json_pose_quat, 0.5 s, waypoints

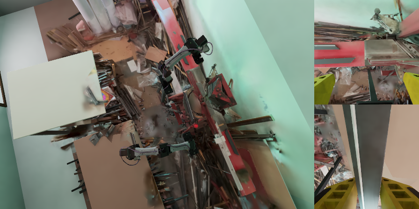R -485 -158 9, 1 9 -100, -100 7 0, 27. L 278 351 296, 45 -2 -89, 0 -100 2, 94. Camera -248 -97 1397, 7 17 -98, 93 -36 0
{"right": {"position": [-0.485, -0.158, 0.009], "rotation": [0.036, -0.682, 0.730, 0.030], "gripper": 0.027}, "left": {"position": [0.278, 0.351, 0.296], "rotation": [0.012, 0.973, 0.002, 0.232], "gripper": 0.094}}

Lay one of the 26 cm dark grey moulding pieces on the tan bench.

{"right": {"position": [-0.489, -0.164, 0.006], "rotation": [0.037, -0.701, 0.711, 0.028], "gripper": 0.000}}
